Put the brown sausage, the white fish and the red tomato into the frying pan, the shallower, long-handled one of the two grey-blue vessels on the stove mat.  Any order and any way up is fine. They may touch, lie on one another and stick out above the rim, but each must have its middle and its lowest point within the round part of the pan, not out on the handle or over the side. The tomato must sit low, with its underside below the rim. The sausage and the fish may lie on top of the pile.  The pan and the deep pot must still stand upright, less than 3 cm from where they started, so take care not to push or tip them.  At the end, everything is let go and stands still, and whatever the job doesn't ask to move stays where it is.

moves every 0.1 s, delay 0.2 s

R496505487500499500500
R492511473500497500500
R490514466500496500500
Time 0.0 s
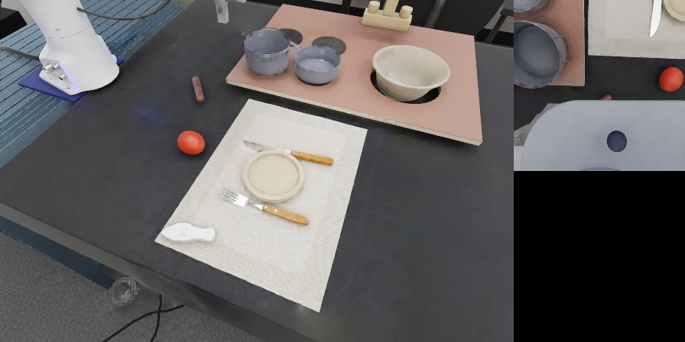C554 R488566393498600500466499406080e387458421

R488517459500496499500
R488519457499495499500
R487519456499494499500
R491514468499495500500
R491514468498495500494
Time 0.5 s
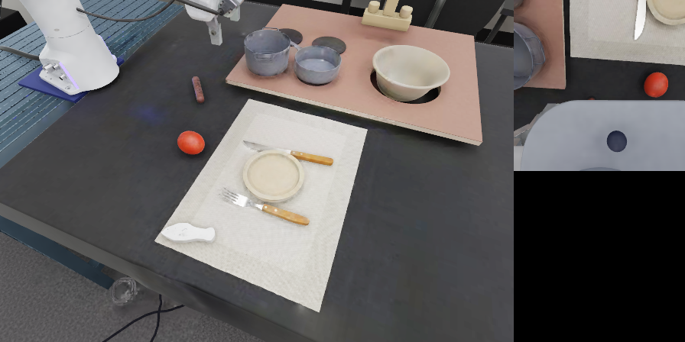C554 R485571380498600501470500405080e389458419

R491515466498495500494
R490516460498494500500
R492513467498496500500
R491514465499496500500
R492515463499495500500
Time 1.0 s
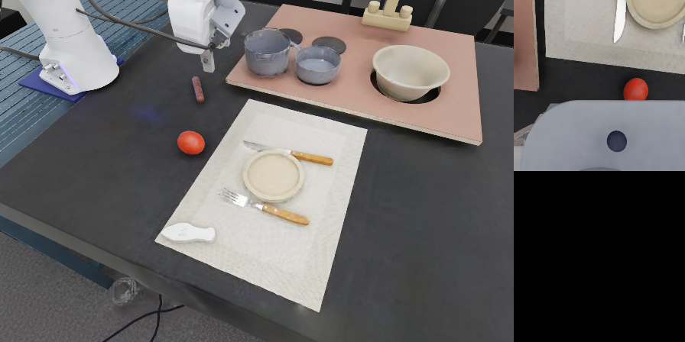C554 R481577368498600501474500403075e393459415

R492516457499494500500
R496512465499495500500
R496514464499496500495
R497515463499496500495
R495517458500495499500
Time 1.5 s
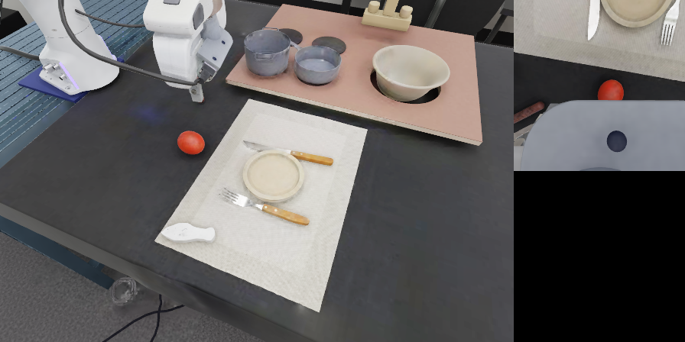C554 R476583354498600500480500402072e398460410

R497513467500496499500
R497515465500496499500
R497516464500496499500
R496519459501496499500
R498515467501497499500
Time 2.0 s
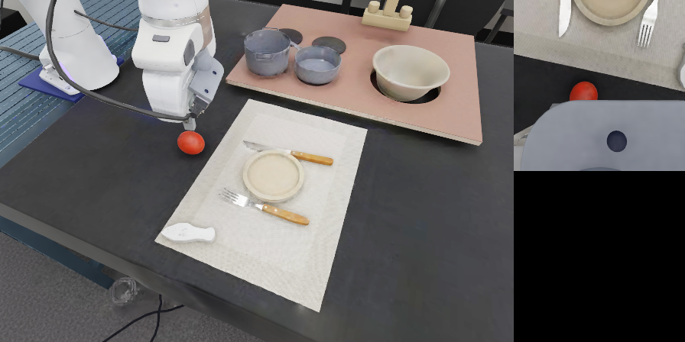C554 R473588343498600499485499401070e403463406

R497517465501497499495
R498518463500496498495
R496520459500496498500
R498515467500497499500
R497518465501497499500
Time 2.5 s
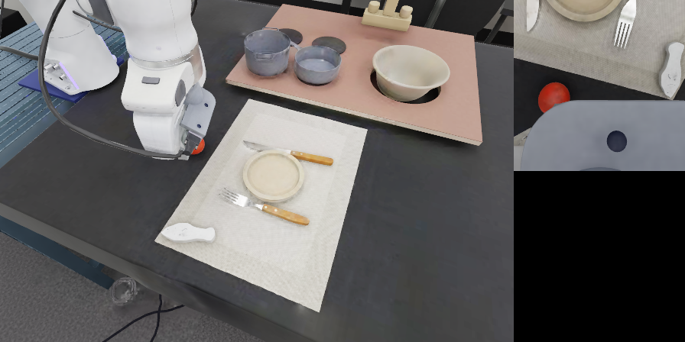C554 R470594331498600499489499401066e409466400

R498519464501496499500
R497522459500496498500
R499518467500497498500
R498522467500497498495
R500523470501496498495
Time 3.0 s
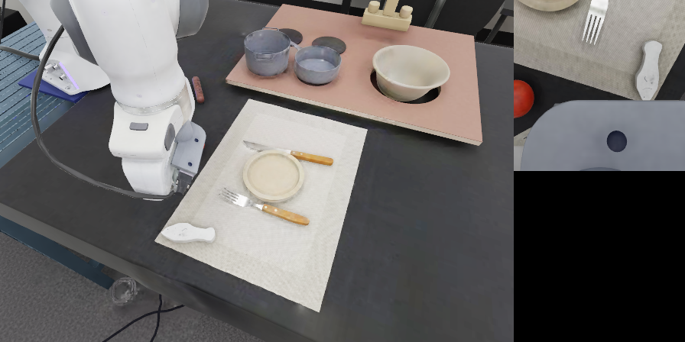C554 R465602317498600499494499400066e415472391

R500523470501496498500
R501521471501497498500
R503514478
R505514484
R506513489
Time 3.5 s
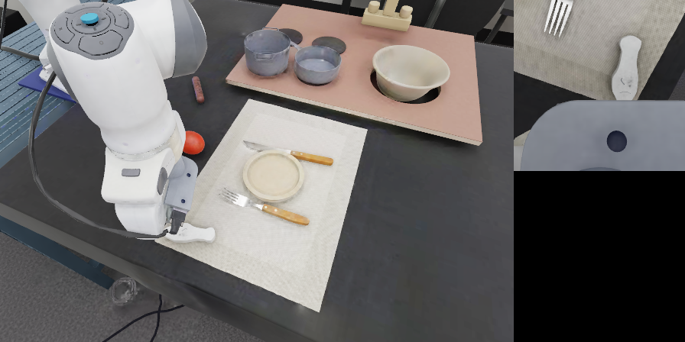C554 R463610308498600500498500400061e418478384

R506512491
R505512492500499498500
R505510491
R505510491
R505509492
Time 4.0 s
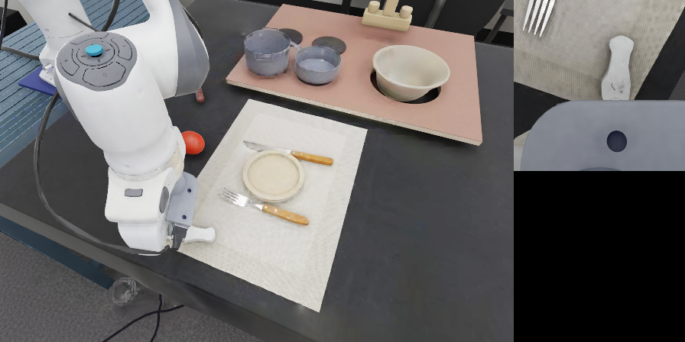C554 R463614306497600500499500400061e420482381

R504509492
R504507493
R505504494
R505502495
R506500496500499497500
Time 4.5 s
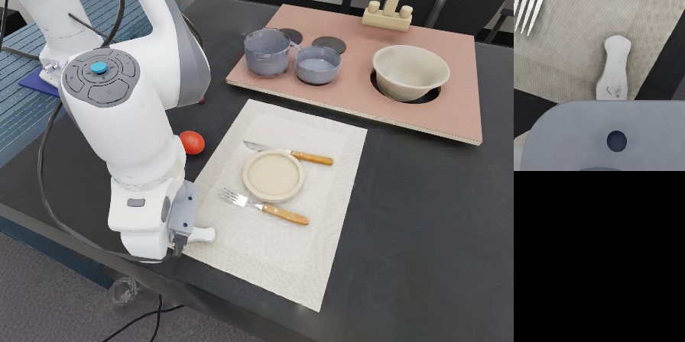C554 R462618304497600500499500400061e421484379

R506499496500499497500
R505499496
R504500497
R502500498
hold
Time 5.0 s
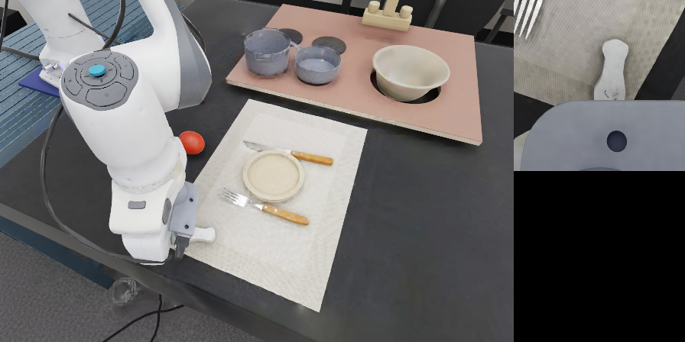C554 R463617304499600500500500400061e421484378

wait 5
R502505498
R503509497500501500500
R505511496
R505512495
R505512495
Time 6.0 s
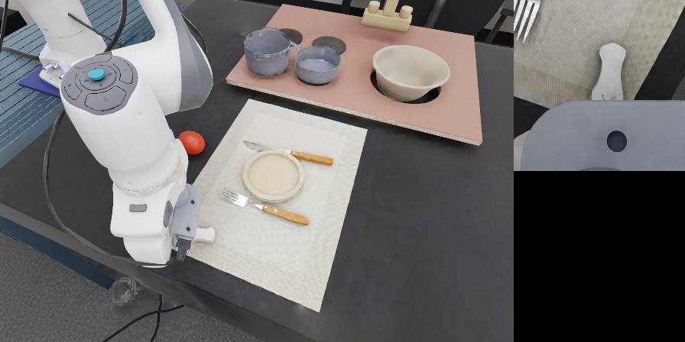C554 R464619303500600500500500400061e422485377

R503508496500502500500
R503508496
R503507496
R503506496
R503505497
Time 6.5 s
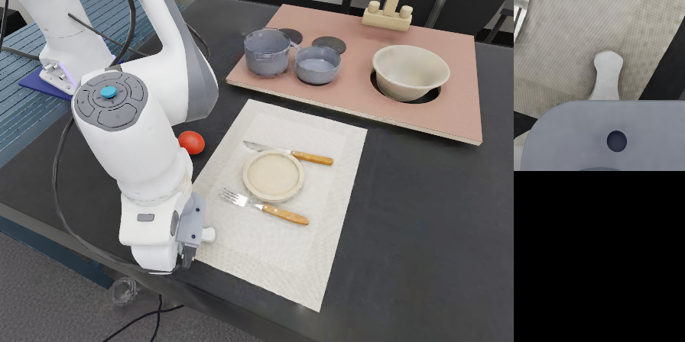C554 R466622302500600500499500400061e424488376

R502503498
R501501499
hold
hold
hold
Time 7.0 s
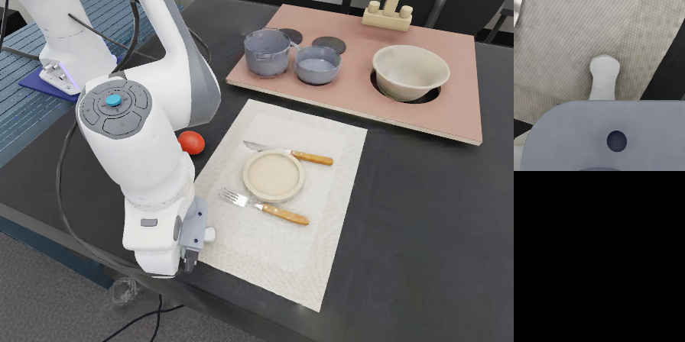C554 R466624301500600500499500400061e424489375

hold
hold
hold
hold
hold
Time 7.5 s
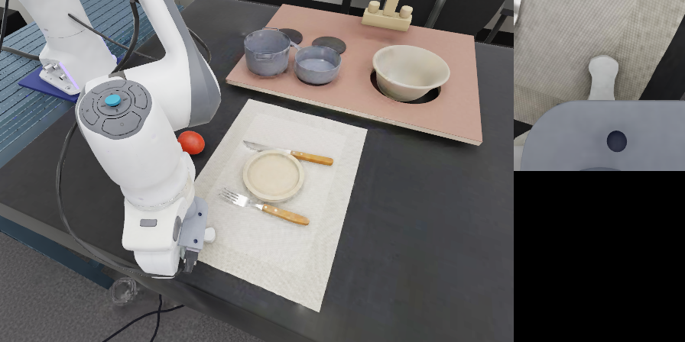C554 R466624301500600500498500400061e424489375

hold
hold
hold
R500500500500499500460
R500500500500499500460
R500500500500499500460
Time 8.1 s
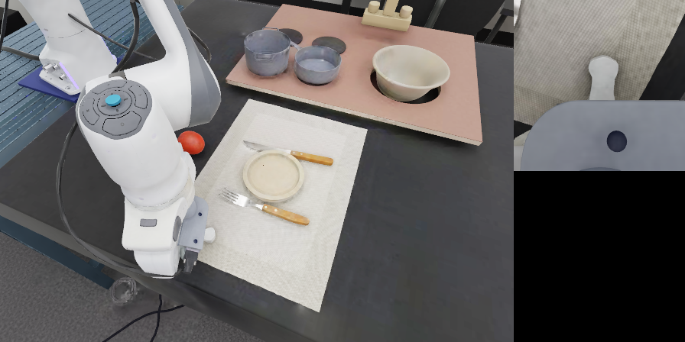C554 R466624301500600500498500400046e424489375

R500500500500499500467
R499500500500499500467
R499500500500499500467
R504486503
R510473506
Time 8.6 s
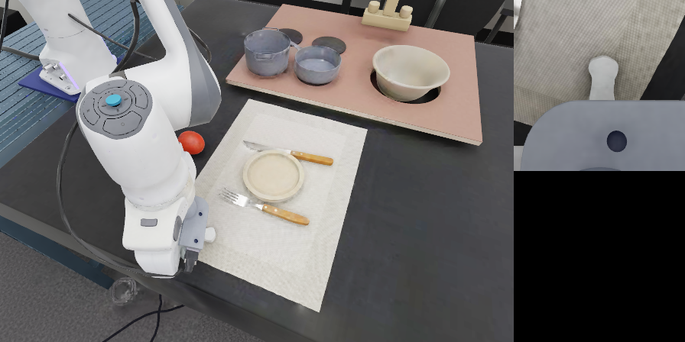C554 R466624301500600500498500400034e424489375

R518467516
R524464527
R527466537
R518476533
R515480537501501503490
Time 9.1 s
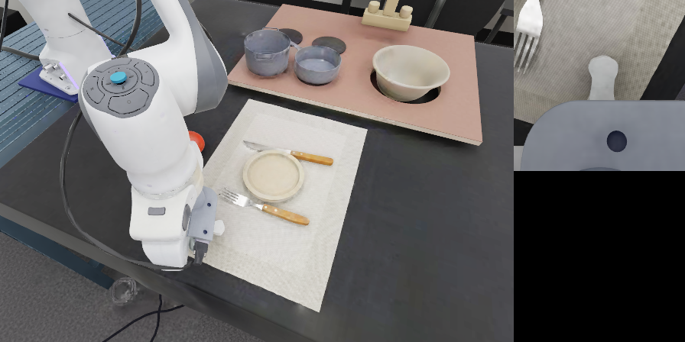C554 R474616304503600499499499400034e424486378

R512482538500501503490
R514481542500501503490
R509483535500500503490
R511482537500500503490
R511482539500500503490
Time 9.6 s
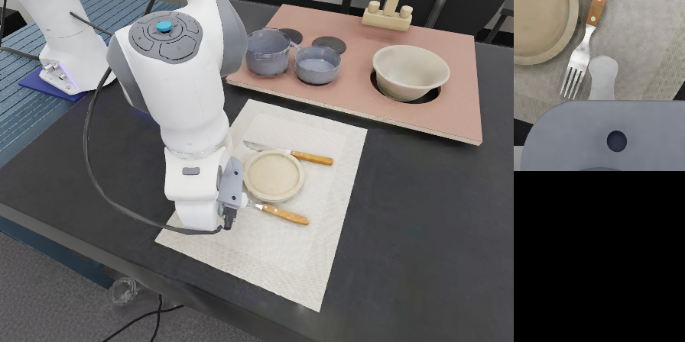C554 R483611315503600500498500400034e425482385

R514481542500501503490
R509484535
R510484537
R511484539
R514483543
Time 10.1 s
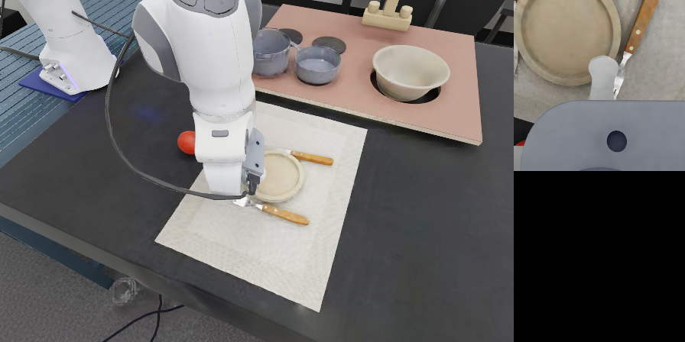C554 R490607325502600500498500400034e425479390

R508486535
R509486537
R510486538
R513485543
R508487535
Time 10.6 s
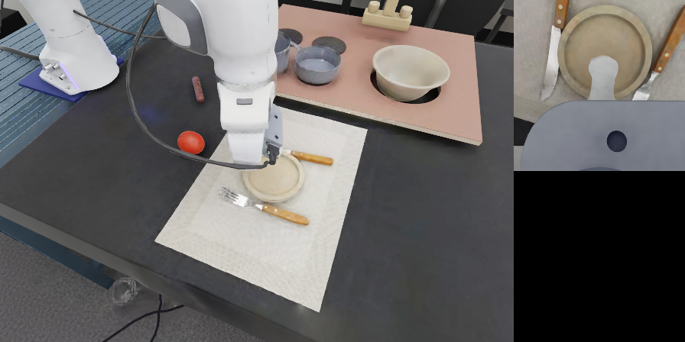C554 R499604337502600500498500400034e426477396

R509487537
R509487538
R512486542
R507488534
R509488536
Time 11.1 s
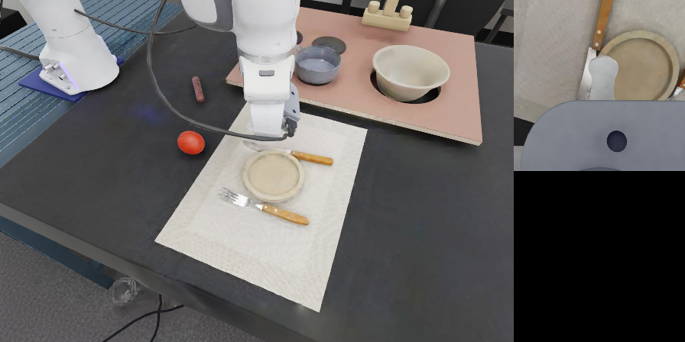C554 R506601350502600500498500400034e427475400

R510488537
R513488541
R509489533
R511489534
R513489534
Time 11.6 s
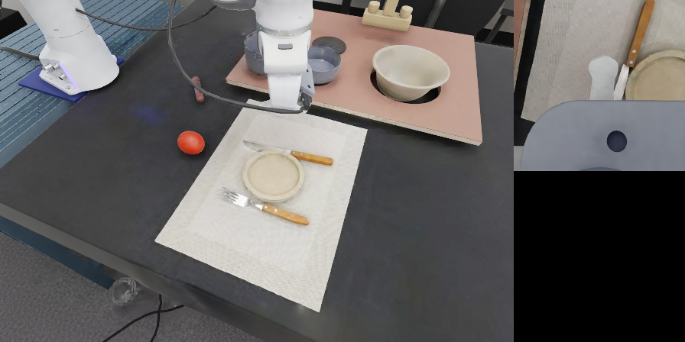C554 R513599363502600500498500400034e427475405

R516489538
R512490530
R514491532
R515492533
R518493538
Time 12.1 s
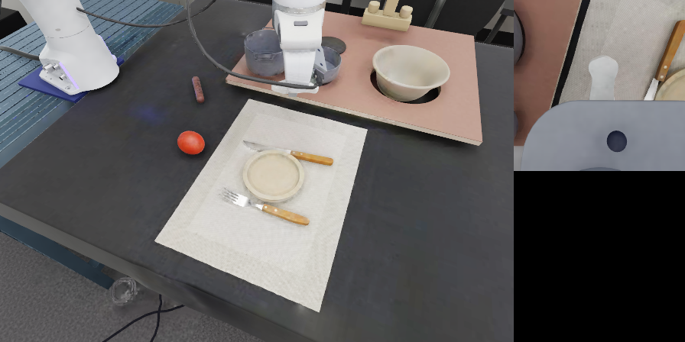C554 R519597375502600501498501400034e428474409

R514494529
R515497531
R517499532
R520501537498500503490
R516502529498500503490
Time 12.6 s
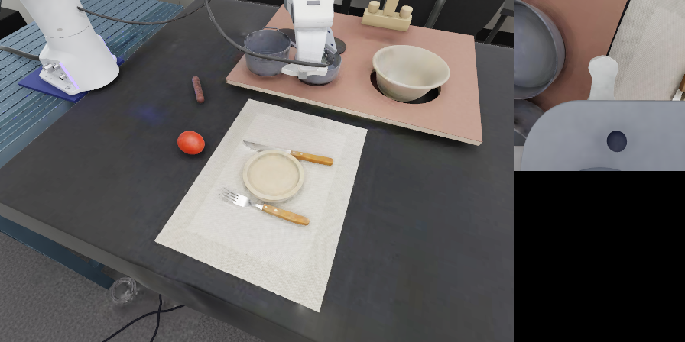C554 R525595386502600501498501400034e429474412

R517505531498500503490
R516507530
R517507530
R516507528
R513507524
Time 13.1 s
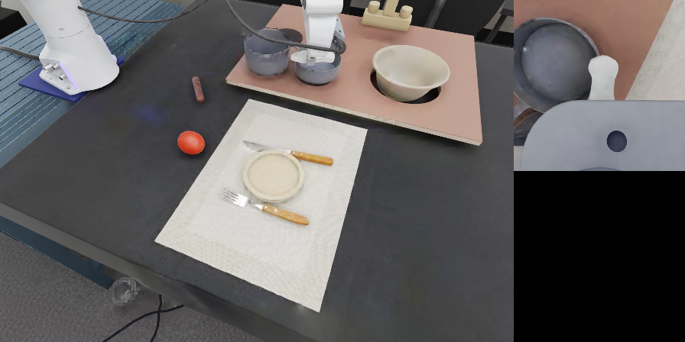C554 R531596400502600501499501400034e432476416

R510508519
R507507515
R506506512
R505505510
R505505510
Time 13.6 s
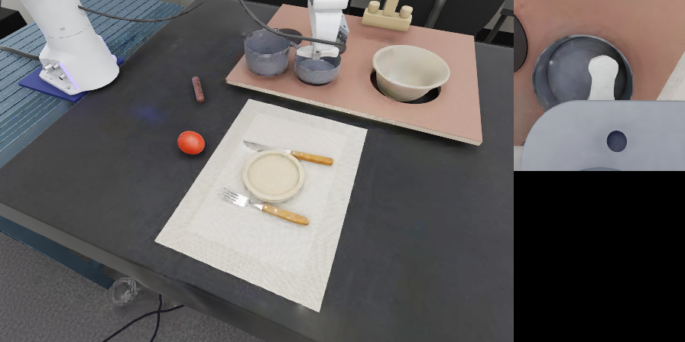C554 R535598408501600501499502400034e435479418

R504505510
R504505510
R503504508
R503503506
R502502503
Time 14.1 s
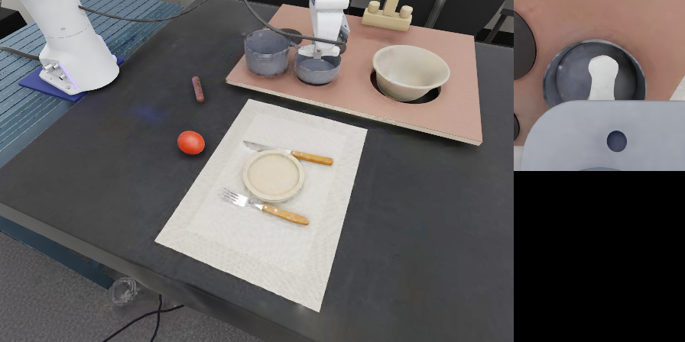C554 R536599411501600502498502400034e437480419

R501501502
hold
hold
hold
hold
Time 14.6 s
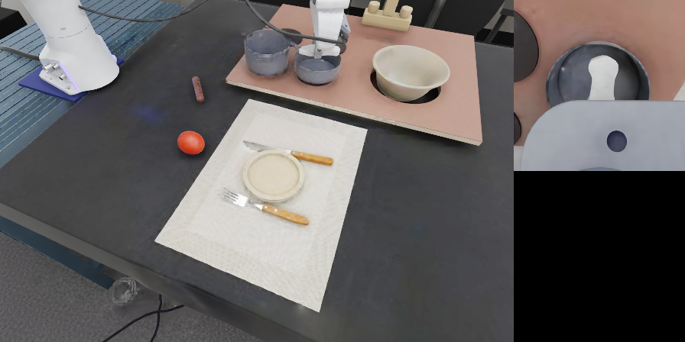C554 R536599412501600501498501400034e437480419

hold
R500500498
R500500498
hold
hold
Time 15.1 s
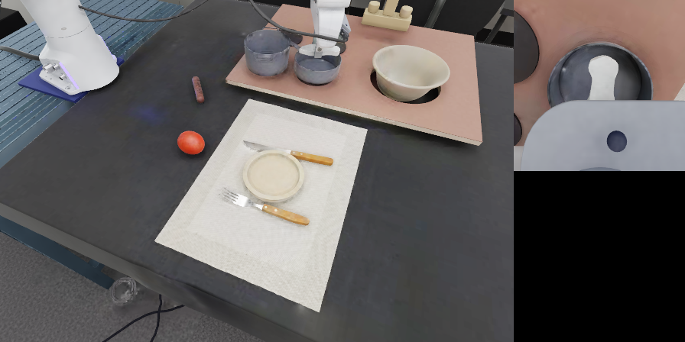C554 R537600412499600499498499400034e438481420

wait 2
R500509501
R501516501
R501522501
R503518501
R504517500
R504513500
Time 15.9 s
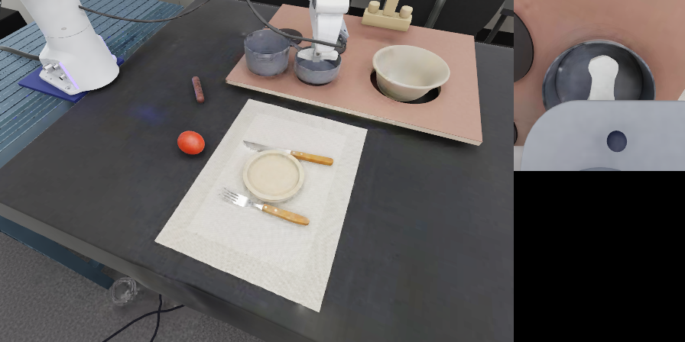C554 R536603412498600499498499400034e439482420

R504511500
R503511500
R503510500
R502510501
R501510501
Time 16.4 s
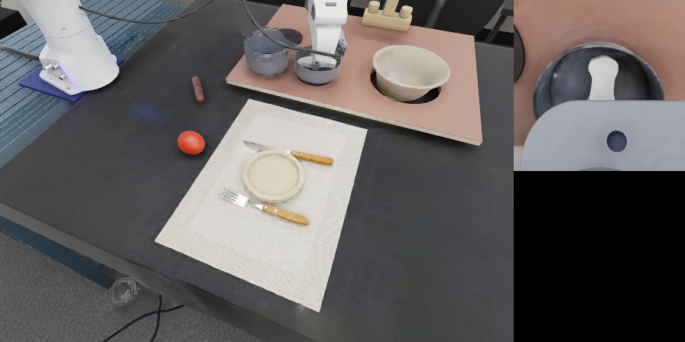C554 R536609412498600499498499400034e442485420

R501507501
R502505501
R502502501
R502501501
R502500501501500497514
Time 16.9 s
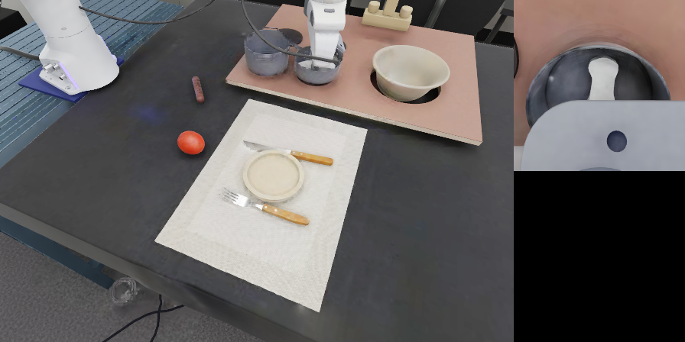C554 R536611412498600499498499400034e443486420

R502500501501500497513
R501501501501500498511
R498502501
R497502501
R497501501
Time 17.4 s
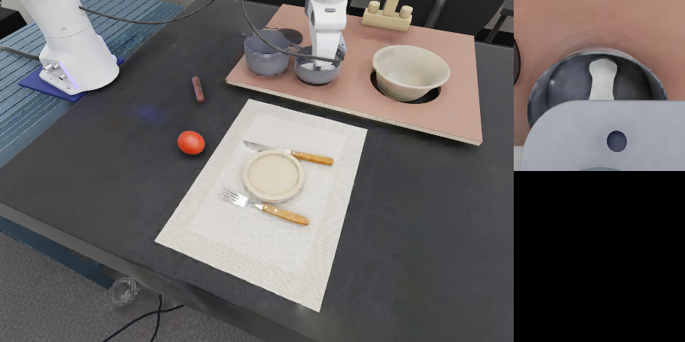C554 R537611412500600499498499400046e443486420

R497500500
R497499500
R498499499
R498498499
R499498500
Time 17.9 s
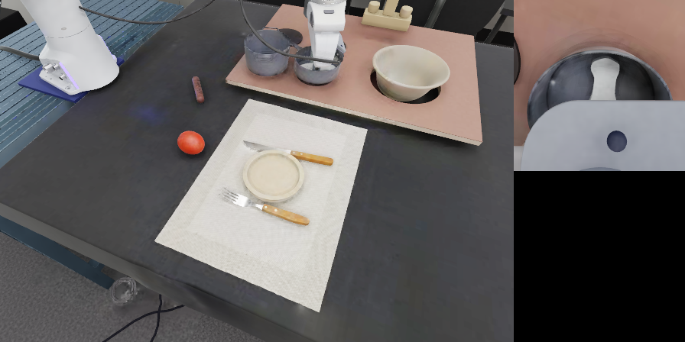C554 R537612412500600499498499400046e443486420

R499498501
R499498501
R499498501
R499498501
R499498500
R499498500
R499498500
hold
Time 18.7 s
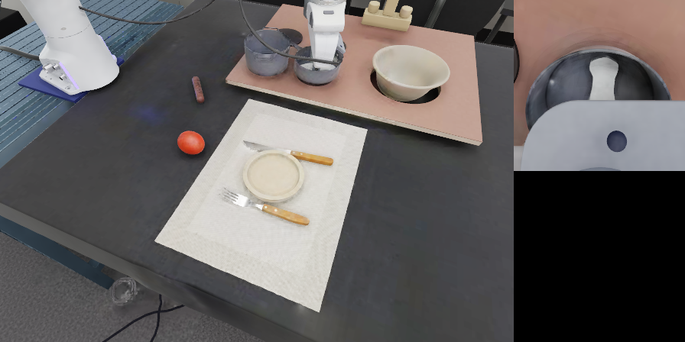C554 R537611412500600500498500400046e443486419

hold
hold
hold
hold
R500484500
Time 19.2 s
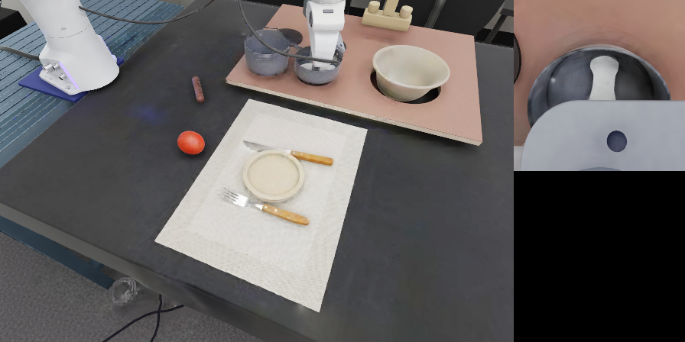C554 R536611412500600500498500400046e441485419

R500468500
R489450499500508501500
R477438498500515501500
R459438497500522501500
R444444497499526501500
R438458498499525501500
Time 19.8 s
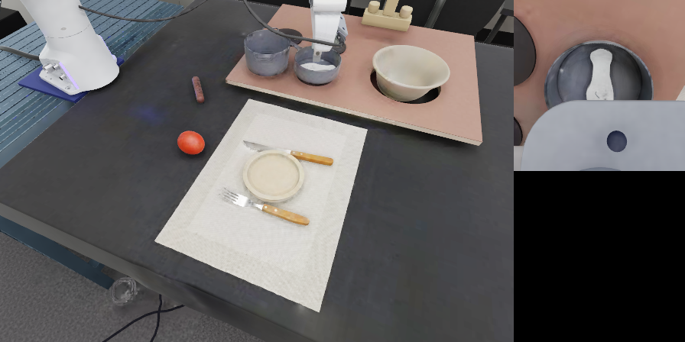C554 R534596411501600501489501401046e434478420

R438470500499523502500
R442478501499522501500
R446485501499521501500
R449488500499520501500
R450489500498520500500
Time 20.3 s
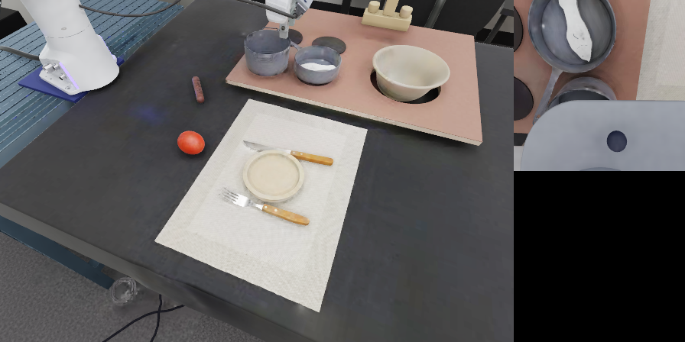C554 R513584409500600501462501407046e415465420

R451492499498520499500
R451494499497520499500
R451496498497519499500
R451500497497519499500
R452503495496518498500
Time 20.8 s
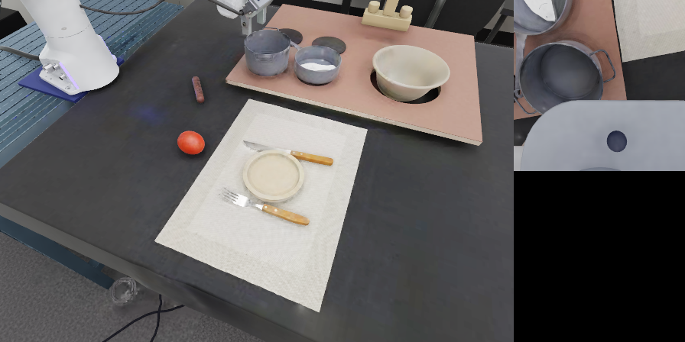C554 R494583409498600503441501419046e400460420

R453506494496518498500
R455511493496519498500
R457515493497519499500
R460517493497519499500
R465523493496519499500
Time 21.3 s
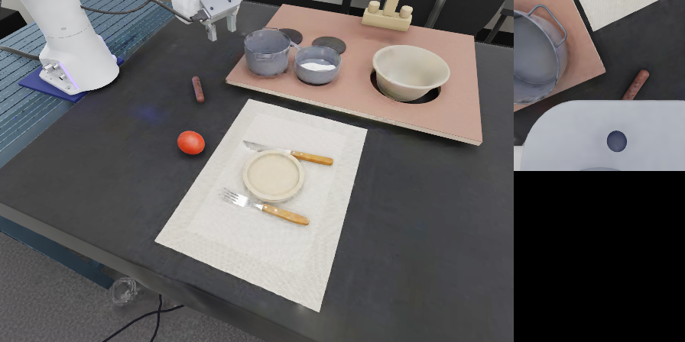C554 R476588408498600503424501435046e389458420

R470528493496519498500
R473531494496518499500
R479537495497518499500
R487540496497517500500
R494540496497516501500
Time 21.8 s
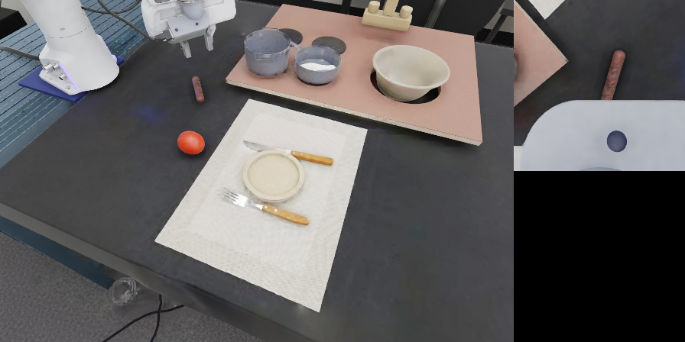C554 R462598407500600502411501454046e388458420

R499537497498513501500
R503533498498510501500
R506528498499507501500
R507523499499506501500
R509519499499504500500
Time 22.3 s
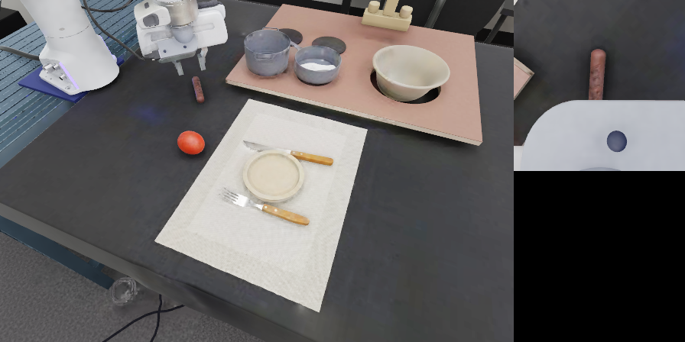C554 R457610406500600500406500467046e399460418

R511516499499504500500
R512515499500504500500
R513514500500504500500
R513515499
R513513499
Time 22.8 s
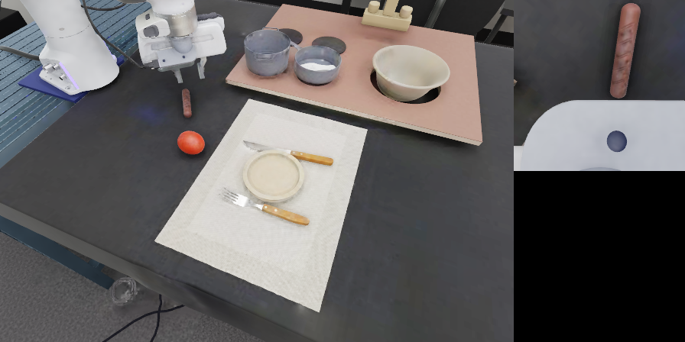C554 R456615406500600500404500471046e407462418

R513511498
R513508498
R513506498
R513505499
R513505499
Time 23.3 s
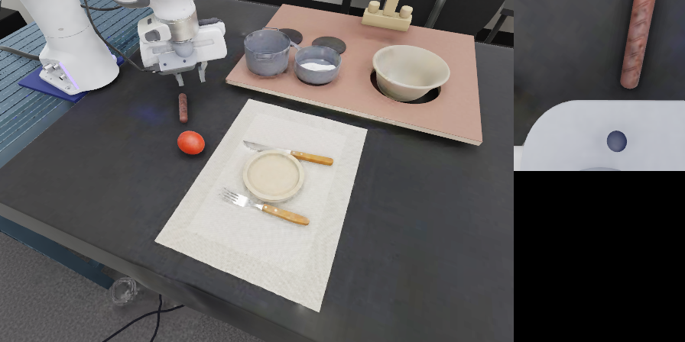C554 R456617406499600500404500472046e410463417

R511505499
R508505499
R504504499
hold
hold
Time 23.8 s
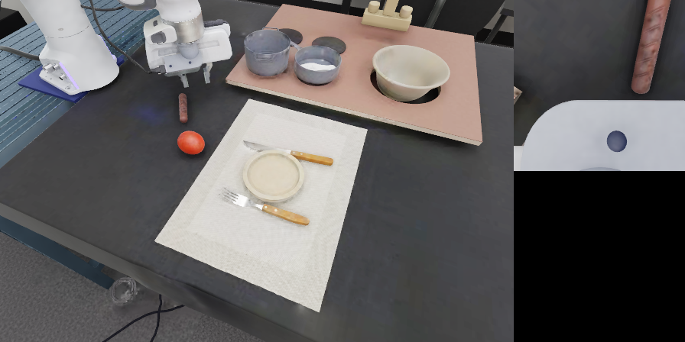C554 R459618405500600500404500471046e413464417

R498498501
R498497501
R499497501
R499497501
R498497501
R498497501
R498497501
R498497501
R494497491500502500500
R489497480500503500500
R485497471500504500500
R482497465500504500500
